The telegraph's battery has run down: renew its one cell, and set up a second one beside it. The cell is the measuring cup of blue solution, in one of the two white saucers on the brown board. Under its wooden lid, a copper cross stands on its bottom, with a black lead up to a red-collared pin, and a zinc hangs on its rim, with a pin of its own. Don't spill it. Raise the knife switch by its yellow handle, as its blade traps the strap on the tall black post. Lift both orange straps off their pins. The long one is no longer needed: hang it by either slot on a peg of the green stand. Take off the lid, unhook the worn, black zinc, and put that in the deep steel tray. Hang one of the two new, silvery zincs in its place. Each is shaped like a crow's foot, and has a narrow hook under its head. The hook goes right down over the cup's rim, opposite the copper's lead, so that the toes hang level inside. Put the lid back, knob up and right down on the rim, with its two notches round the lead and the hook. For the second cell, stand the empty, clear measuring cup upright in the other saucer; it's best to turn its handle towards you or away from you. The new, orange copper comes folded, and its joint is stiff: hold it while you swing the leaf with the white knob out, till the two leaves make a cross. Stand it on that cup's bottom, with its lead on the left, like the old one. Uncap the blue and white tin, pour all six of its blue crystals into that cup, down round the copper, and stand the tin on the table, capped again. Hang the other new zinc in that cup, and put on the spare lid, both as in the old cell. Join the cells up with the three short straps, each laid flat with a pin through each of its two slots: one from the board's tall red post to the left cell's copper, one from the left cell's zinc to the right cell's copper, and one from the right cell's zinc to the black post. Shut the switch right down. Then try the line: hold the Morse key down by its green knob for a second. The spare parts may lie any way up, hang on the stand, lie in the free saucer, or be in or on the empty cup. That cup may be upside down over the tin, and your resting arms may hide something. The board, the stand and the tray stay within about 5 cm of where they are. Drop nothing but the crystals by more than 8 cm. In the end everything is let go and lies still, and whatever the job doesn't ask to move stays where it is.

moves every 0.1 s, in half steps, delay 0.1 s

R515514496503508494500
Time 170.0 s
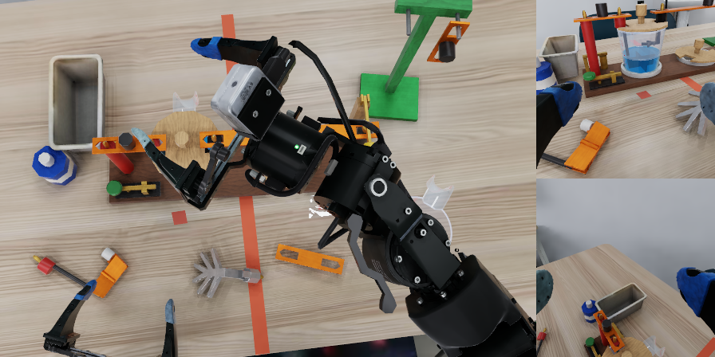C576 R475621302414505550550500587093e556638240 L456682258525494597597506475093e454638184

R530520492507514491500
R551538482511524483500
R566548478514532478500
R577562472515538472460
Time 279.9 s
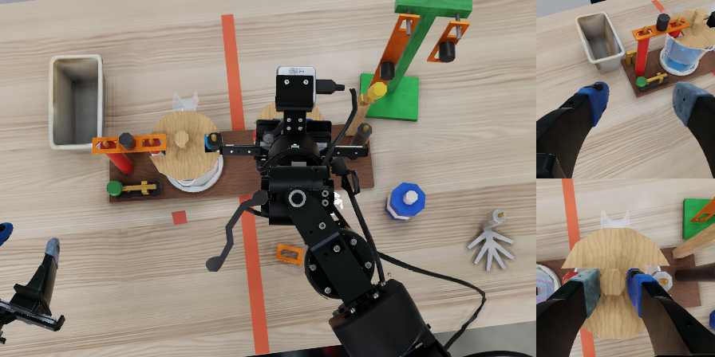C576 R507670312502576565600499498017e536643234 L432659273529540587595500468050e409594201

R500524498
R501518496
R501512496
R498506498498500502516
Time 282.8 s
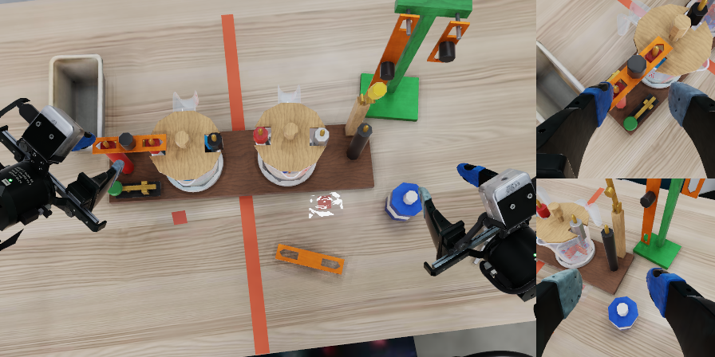C576 R550657289451541577585501553048e580620200 L449665300553564556573499432043e418621220

R514504498 L499498504
hold
hold
hold
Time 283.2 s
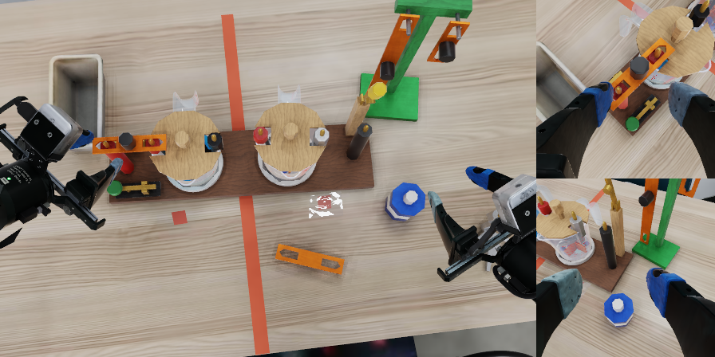C576 R552657288451541577585501553048e580619199 L449665300553564556573500432043e418621220

hold
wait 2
L512514512
L523528524500496500500
L532530527
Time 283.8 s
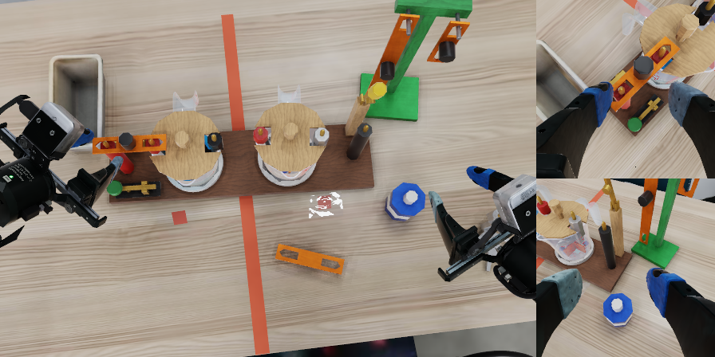C576 R552657288451541577585501553048e580619199 L449668302551564557574500433043e420623222

L532526525
L521514520
L513506510e500492516
L505500505502500498460e495488509
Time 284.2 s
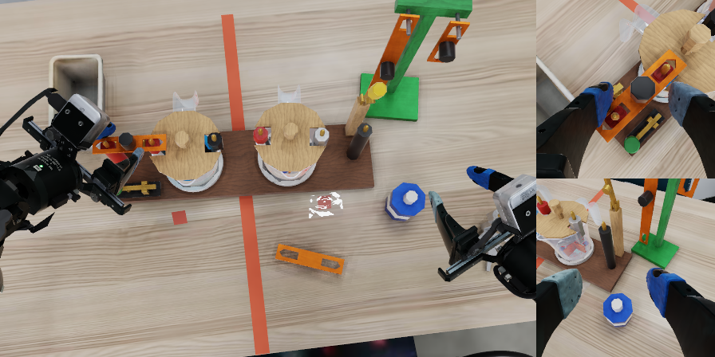C576 R552657288451541577585501553048e580619199 L454672306552563557575499433043e423625226

L498500502500502502460
L496500499500500502473
L500500500500500500483
L500500498500500500483
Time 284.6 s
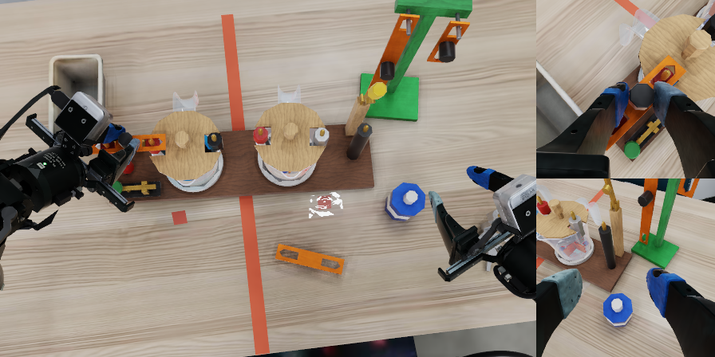C576 R552657288451541577585501553048e580619199 L454672306552563557574500433018e422624227

L500500498500502500483
L500484498
L500470498
L502452502
L502444502
L525456494
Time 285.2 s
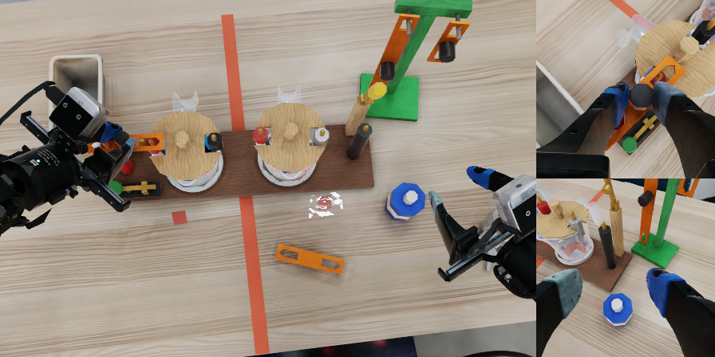C576 R552657288451541577585501553048e580619199 L454665305552565556574498433018e421622226

L545470487
L584480469
L610488456498500498490
L631490466
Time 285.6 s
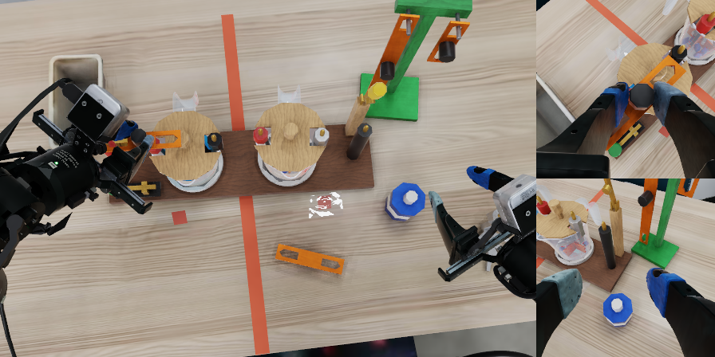C576 R552657288451541577585501553048e580619199 L464660303549564559576501435018e421623225

L641492478501504494490
L643490504501502494490
L644490523501502494490
L642484538503502494490
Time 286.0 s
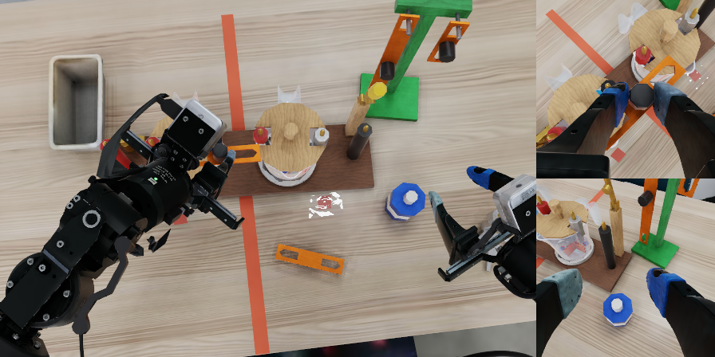C576 R552657288451541577585501553048e580619199 L489661300549565558576500436018e431630230

L639484542
L632486539503500496490
L624488536
L591502524
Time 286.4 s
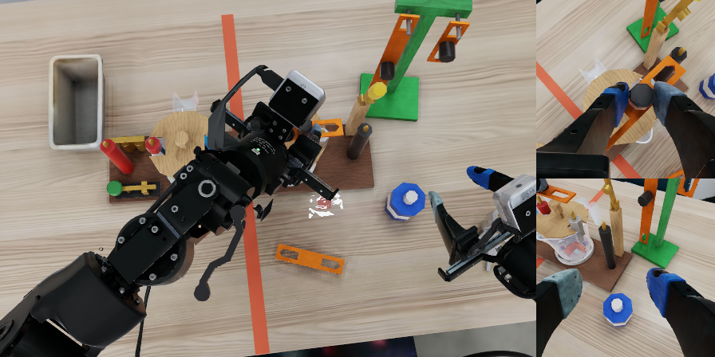C576 R552657288451541577585501553048e580619199 L516660308549564559577499437018e451633243

L562516516
L529532509
L512538504
L506522499
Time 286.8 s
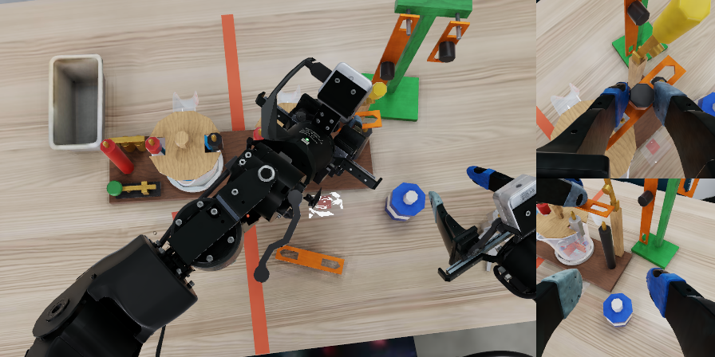C576 R552657288451541577585501553048e580619199 L523665311550563560577499436018e459633246

L505510497
L506500499
L506498499
L504498499
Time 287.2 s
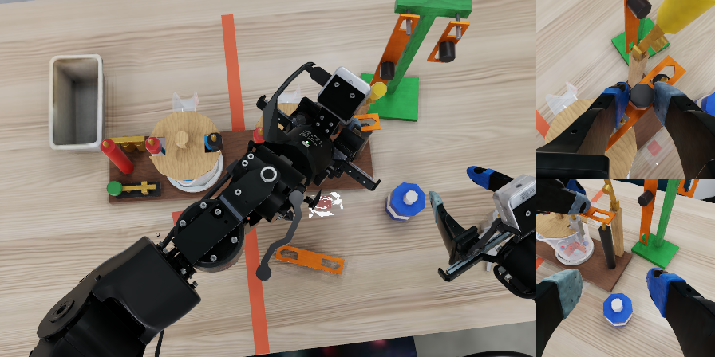C576 R552657288451541577585501553048e580619199 L523666311549564559577499436018e460633246

L504498499
L504498499
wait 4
L502510498500498500490
L505518497
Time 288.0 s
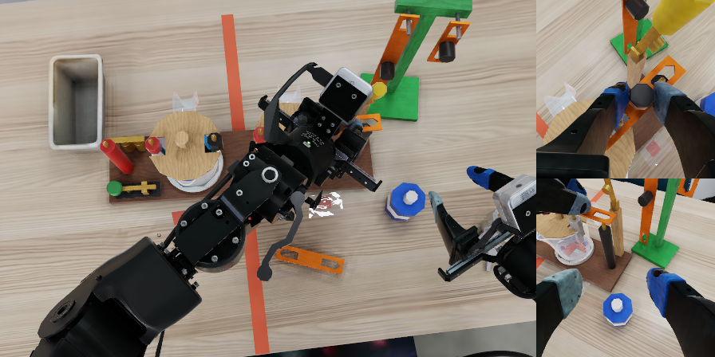C576 R552657288451541577585501553048e580619199 L524666311550563560577499436018e460633245

L503524494
L500522498
L498514500
L500510500
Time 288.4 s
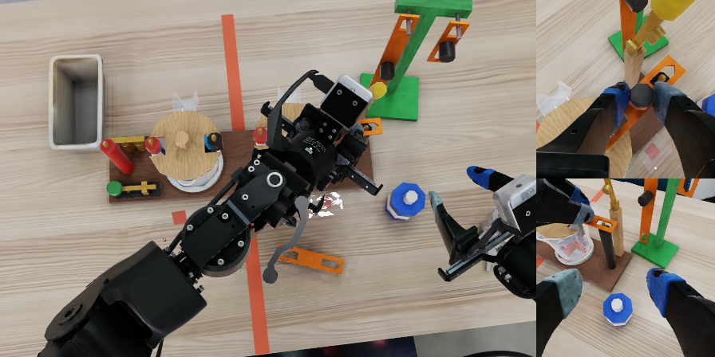C576 R552657288451541577585501553048e580619199 L524670311549563560578499437018e461634245

L500504500500498500518e495492509
L500502498500498502518e493492509
L495498503502500502514
L491498507
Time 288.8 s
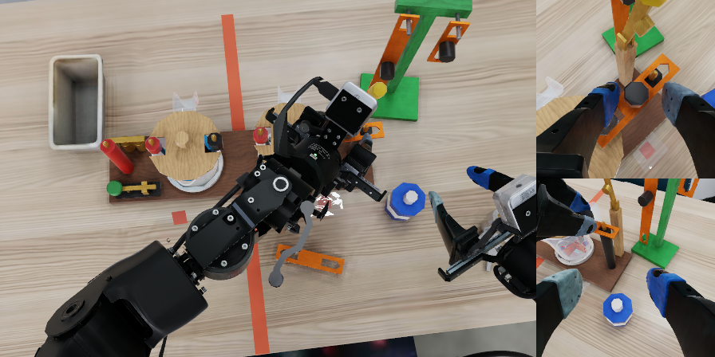C576 R552657288451541577585501553048e580619199 L525671309550563559577499436034e461633245

L493500505
L498500502
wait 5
L487488490
L479476480502500502500
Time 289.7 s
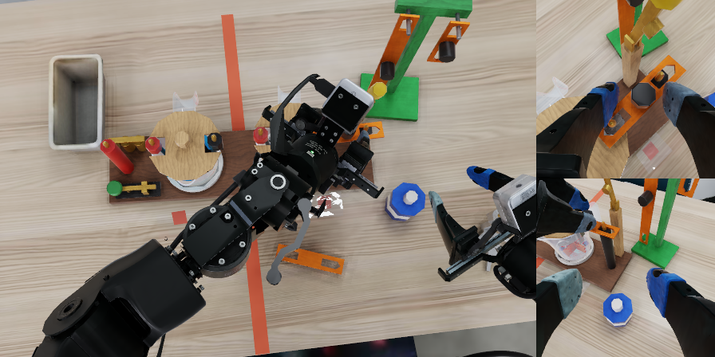C576 R552657288451541577585501553048e580619199 L524670310549563560578499437034e459633245

L472468471
L469468465
L454478473493500505500
L438488482488502510500
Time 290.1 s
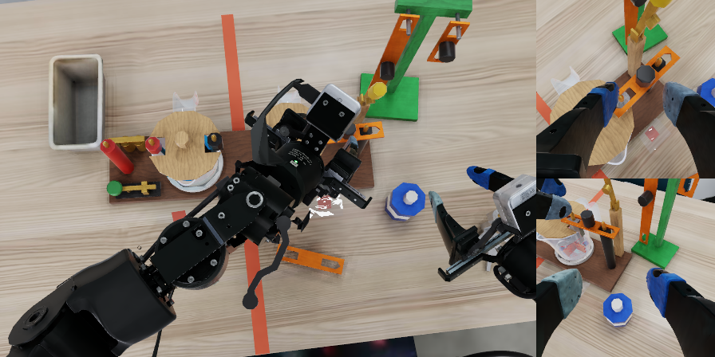C576 R552657288451541577585501553048e580619199 L519664305548564560578500437034e452633244

L410492496483502516500
L388490503479502521500
L371488508478502523508
L367488510478504523508
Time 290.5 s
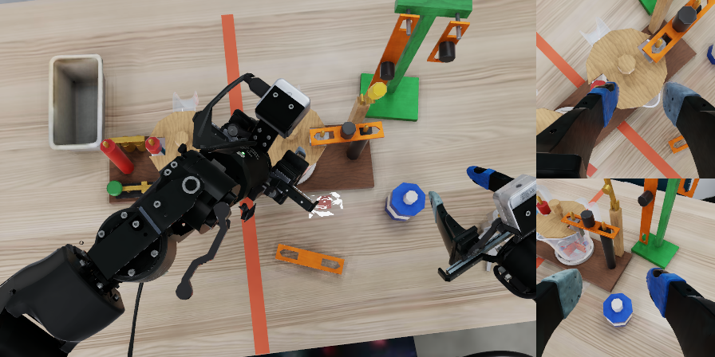C576 R552657288451541577585501553048e580619199 L501663302542578547576498435036e442629243

L369490510478502525505
L373490510478500525500
L395494510481500519500
L415496511485500516500
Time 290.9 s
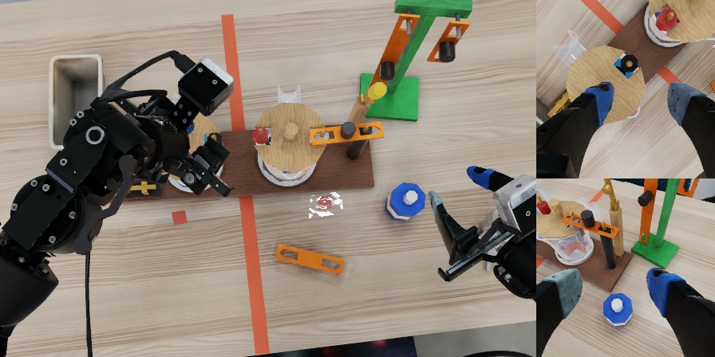C576 R552657288451541577585501553048e580619199 L474662303528591529574499433042e432621244

L454512509493500509500
L484522512
L497518504
L502510498
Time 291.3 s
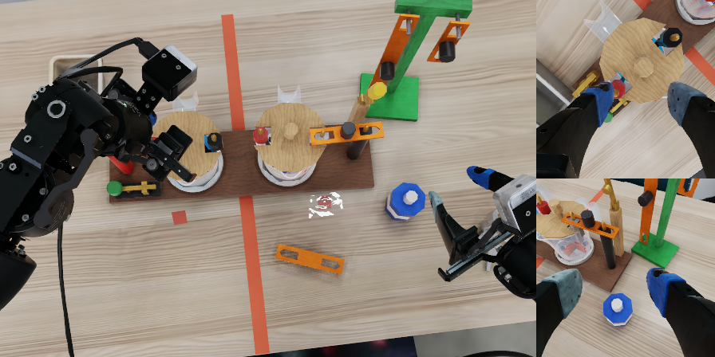C576 R552657288451541577585501553048e580619199 L468663305524593527575500434042e430619245

L505506497
L505506497
L505506497
L505506497
L502504498
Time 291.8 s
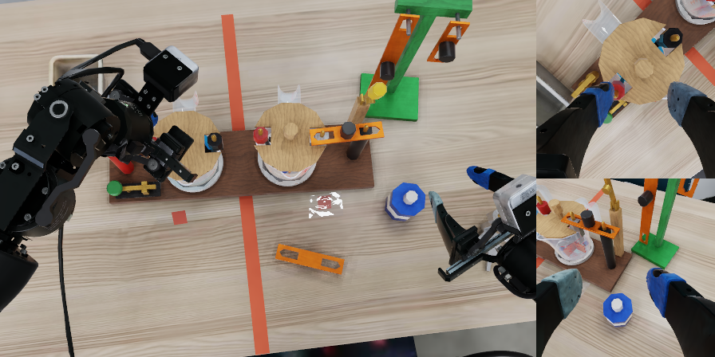C576 R552657288451541577585501553048e580619199 L468664305524593527575500434042e431619245

hold
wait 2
L506518503498500502500
L509534505
L514540504
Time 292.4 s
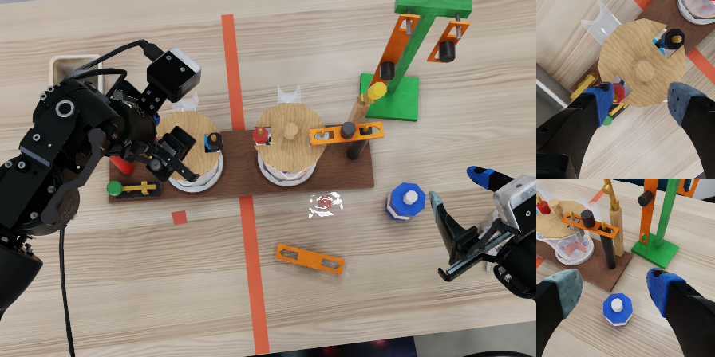C576 R552657288451541577585501553048e580619199 L469667306524593526575500433042e432620245

L514540504
L509532505
L508524503
L504514503
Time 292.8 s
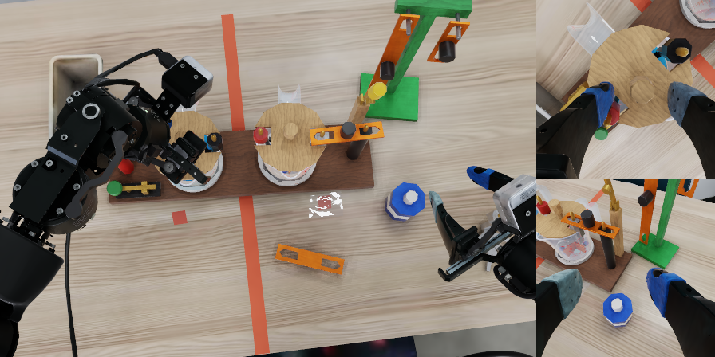C576 R552657288451541577585501553048e580619199 L471673307524594526575500433042e435622246

L504508501
L502502500498500500460
L500500500498500500460
L500498502500500500474
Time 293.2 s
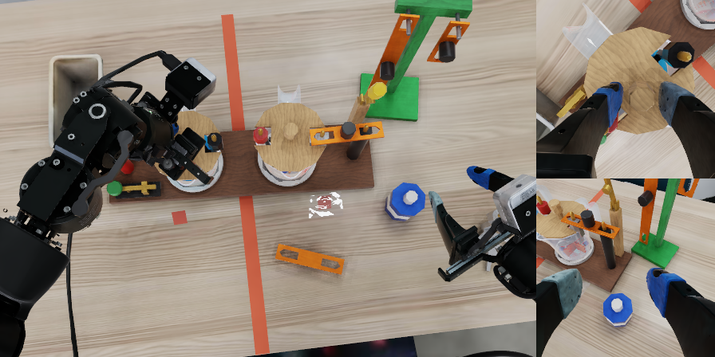C576 R552657288451541577585501553048e580619199 L471675307524594525574499433022e436622247

L500498502500500500484
L500498502500500500484
L500500500500500500484
L500482500
L500466500
L501444504
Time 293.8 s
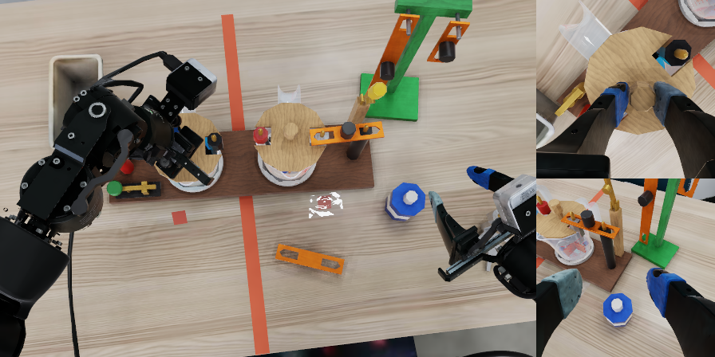C576 R552657288451541577585501553048e580619199 L472673306524594523574498433018e436621247

L497430508
L494424497
L492426487
L484454449
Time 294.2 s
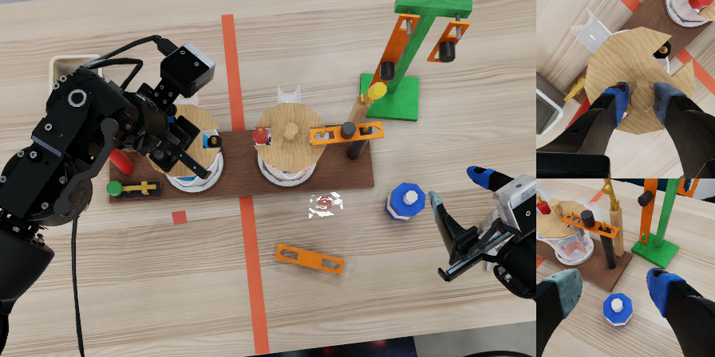C576 R552657288451541577585501553048e580619199 L472662304524594523574498433018e432619246

L477480415
L470512384e428488418
L468528369e428480406
L470566394
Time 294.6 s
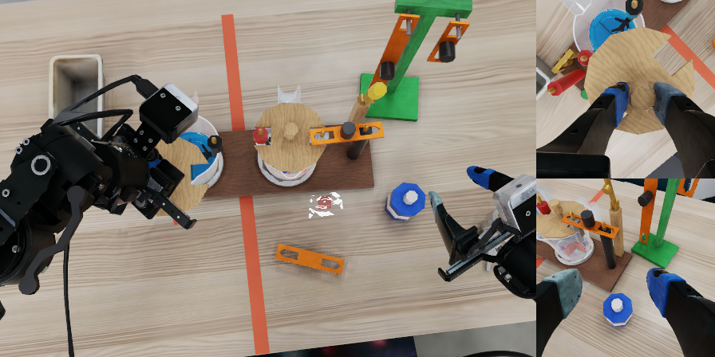C576 R552657288451541577585501553048e580619199 L468658285525593526574499433018e422617235

L478602424
L487630451494500501490
L493640469492500501490
L497620481494498501490
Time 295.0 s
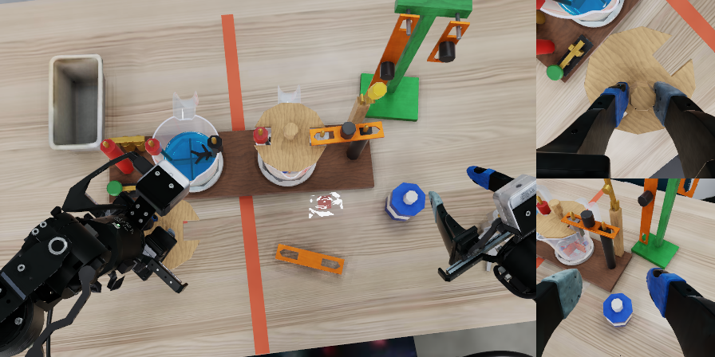C576 R552657288451541577585501553048e580619199 L464680277524593527574501433018e419620225

L502596484
L503566492
L501548494
L502528498e515520492
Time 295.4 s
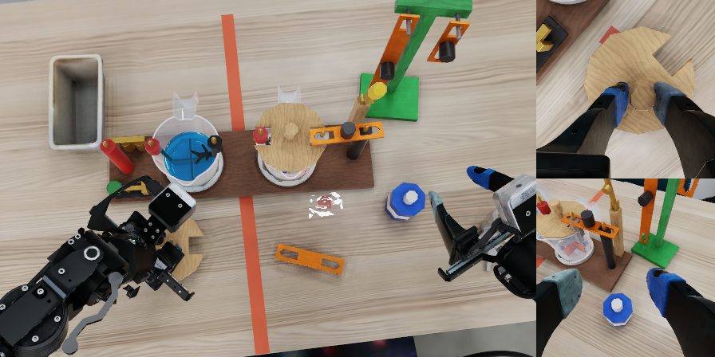C576 R552657288451541577585501553048e580619199 L464695275524594526574499433018e423625225

L502516498e511516492
L504508499498500498528
L502504498498500500528
L500500500500498500521
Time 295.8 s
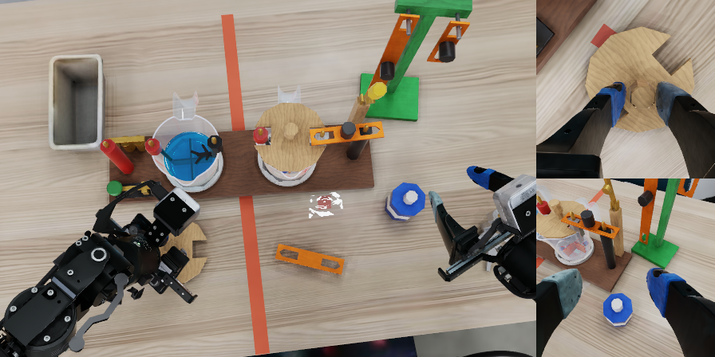C576 R552657288451541577585501553048e580619199 L465697274524594524574498432040e425627224

hold
hold
hold
hold
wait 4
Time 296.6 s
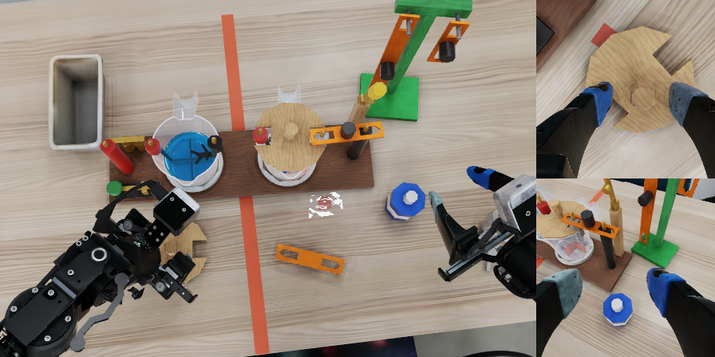C576 R552657288451541577585501553048e580619199 L465697274524594524574498433043e424627224

L496482497
L493462493
L485448492502500500500
L483444491
L494446511504500499500
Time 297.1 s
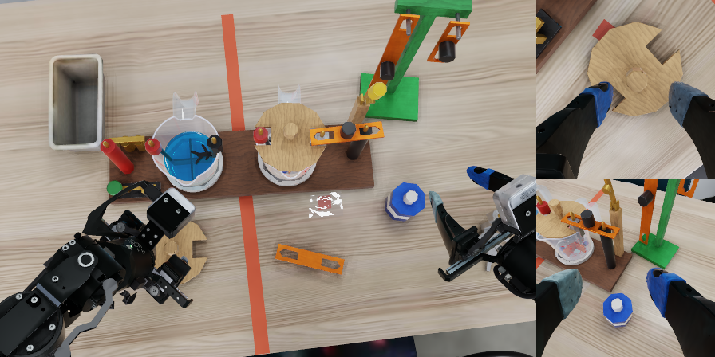C576 R552657288451541577585501553048e580619199 L464689272525594524574498433043e422624223

L507450533507500497500
L526442569511500494500
L541432589514502490500
L548424605518502489500
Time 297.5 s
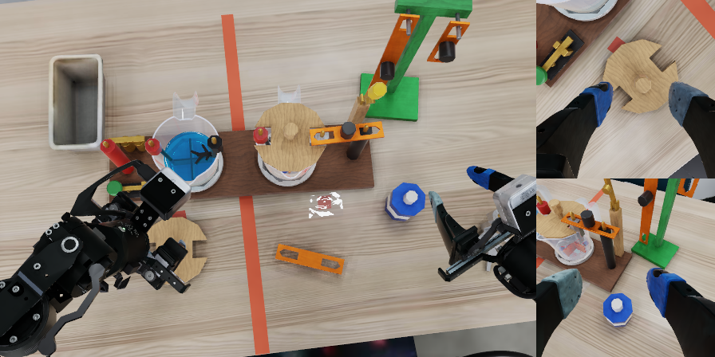C576 R552657288451541577585501553048e580619199 L467679282528592528574498433043e422623227

L548424607516502488500
L544436592514502490500
L536448579513502492500
L528480551507502495500
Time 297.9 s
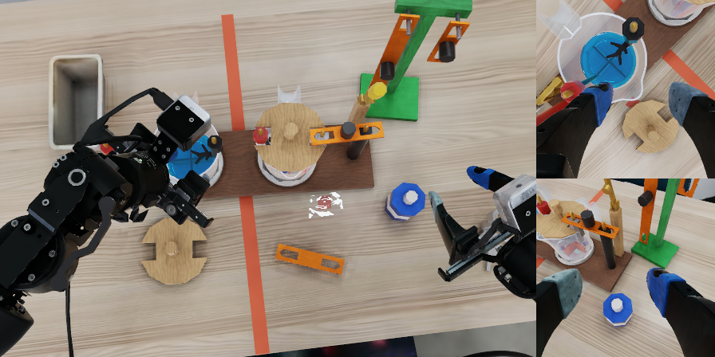C576 R552657288451541577585501553048e580619199 L475668299534587536574499433043e428624237

L521506534
L512510516
L505504507
L501498504
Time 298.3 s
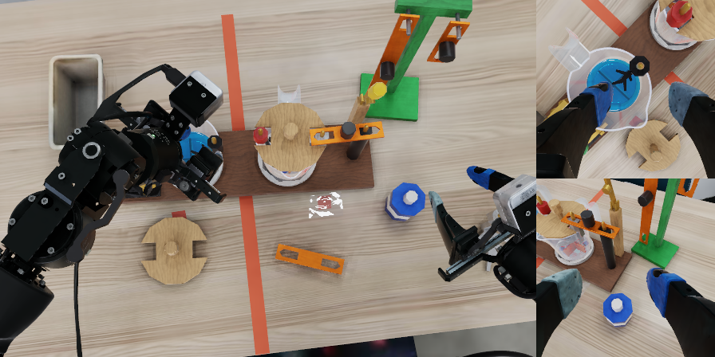C576 R552657288451541577585501553048e580619199 L478668303535586536574498433043e431624240

hold
hold
hold
L507514509502500502500
L512528514502498502500
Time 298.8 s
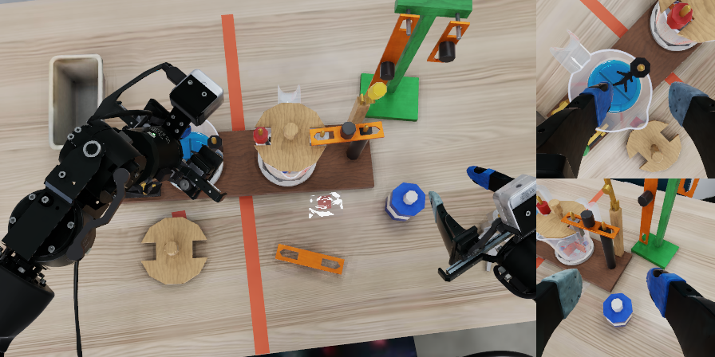C576 R552657288451541577585501553048e580619199 L478669304535586537574499433043e432624241

L517536511
L517536511
L513530508
L511524506
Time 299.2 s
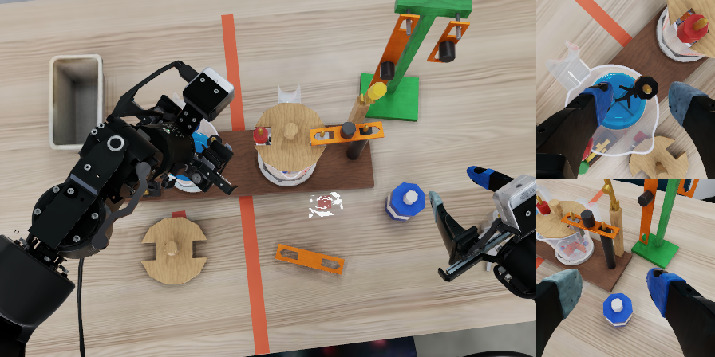C576 R552657288451541577585501553048e580619199 L480675307534586538575500433043e436626243

L508516501
L504510499
L502506498500500500460
L500506498500500500460
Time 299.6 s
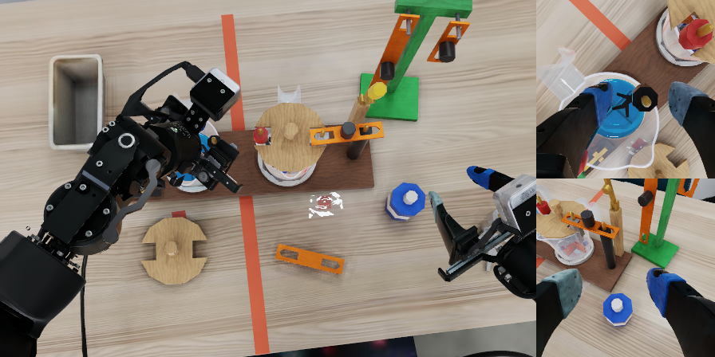C576 R552657288451541577585501553048e580619199 L481676308534586539575501433029e437626244

L501506496500500500472
L499506496498498500483
L499506496498498500483
L499506496498498500483
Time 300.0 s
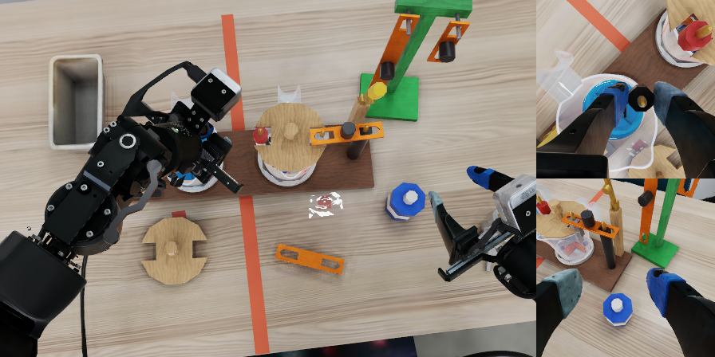C576 R552657288451541577585501553048e580619199 L482676308534585539574501433019e437626244

L499488496
L501470496
L500448500
L501430504
L490418515506492499490
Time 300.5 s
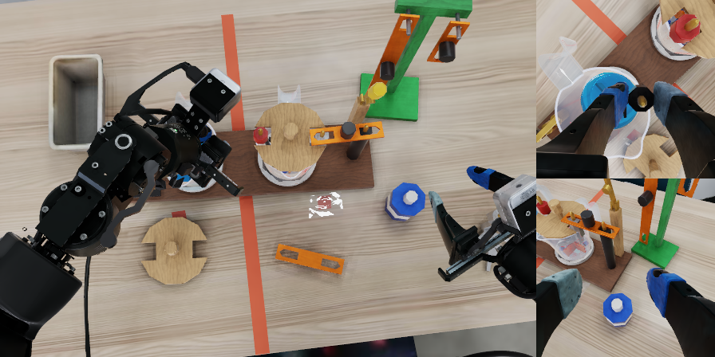C576 R552657288451541577585501553048e580619199 L482671306534587536575498434019e436625244

L473416520506482499490
L445406528504464499490
L428394533504452499490
L417386540508444499490
